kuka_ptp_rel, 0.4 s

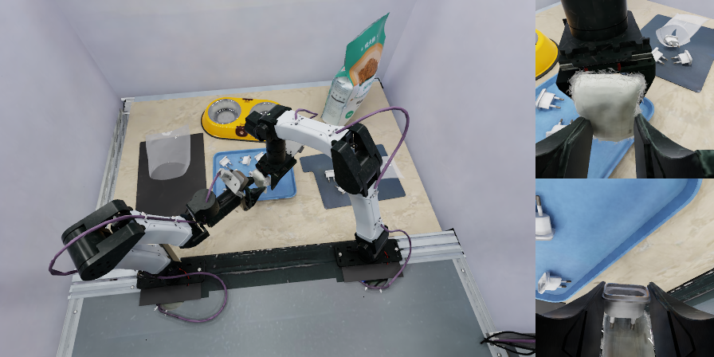R joints 43 116 97 -75 -4 89, 243 -22 91, -11 -1 -99, -73 -68 9, 39. L joints -55 76 11 65 -2 0, 212 14 141, 60 -80 -1, -80 -60 0, 34. Camera -190 12 889, 49 -3 -87, -10 -99 -2

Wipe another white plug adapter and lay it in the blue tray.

R: PTP_REL {A1 -0.03, A2 -7.70, A3 1.97, A4 -0.14, A5 -0.05, A6 -0.01}
R: GRIP(0.0)
L: PTP_REL {A1 0.00, A2 0.36, A3 0.14, A4 0.23, A5 0.00, A6 0.00}
L: GRIP(0.0)
